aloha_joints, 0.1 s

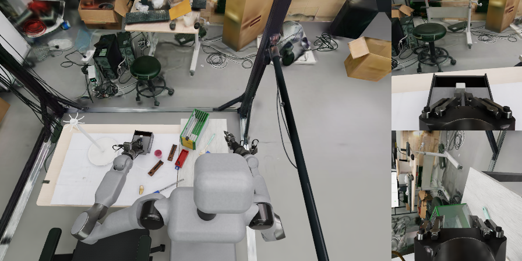R joints -70 67 25 124 115 -7 47, 507 -137 158, 82 36 -45, -41 -18 -89, 45. L joints 85 -28 -34 -105 -63 22 -5, 510 421 81, 80 -10 -59, -12 -99 1, 5. Camera -105 30 1365, 47 1 -88, 1 -100 -1
[1.475, -0.480, -0.596, -1.831, -1.106, 0.391, -0.083, 0.06, -1.226, 1.174, 0.445, 2.166, 2.008, -0.121, 0.823, 0.51]

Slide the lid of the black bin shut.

[1.312, -0.476, -0.470, -1.776, -1.112, 0.411, -0.096, 0.05, -1.226, 1.174, 0.445, 2.166, 2.008, -0.121, 0.823, 0.51]
